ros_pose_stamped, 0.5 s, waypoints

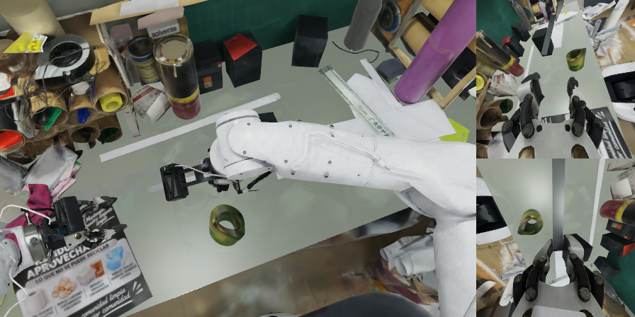R 503 -16 260, 26 22 -94, 97 -9 24, 18. L 494 208 241, 13 -95 -30, -97 -5 -26, 49. Camera 201 30 990, 40 -15 -91, -34 -94 0
right_pose: {position: {x: 0.5026, y: -0.0160, z: 0.2601}, orientation: {x: 0.718, y: 0.675, z: 0.170, w: 0.008}}
right_gripper: {position: 0.0180}
left_pose: {position: {x: 0.4939, y: 0.2081, z: 0.2410}, orientation: {x: 0.529, y: -0.607, z: 0.495, w: 0.325}}
left_gripper: {position: 0.0494}

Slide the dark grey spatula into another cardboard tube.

right_pose: {position: {x: 0.4999, y: -0.0023, z: 0.2667}, orientation: {x: 0.686, y: 0.709, z: 0.164, w: 0.013}}
right_gripper: {position: 0.0000}
left_pose: {position: {x: 0.4948, y: 0.2092, z: 0.2410}, orientation: {x: 0.530, y: -0.606, z: 0.496, w: 0.326}}
left_gripper: {position: 0.0499}
